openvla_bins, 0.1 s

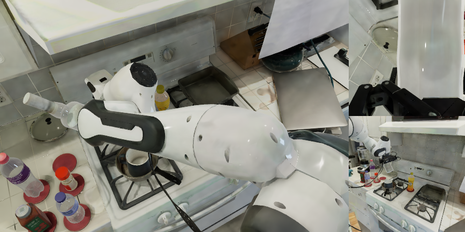R -270 19 847, -59 33 74, 3 92 -39, 81. Camera 959, 0 -61 -79

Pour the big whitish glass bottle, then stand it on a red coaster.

117 131 130 122 116 128 121
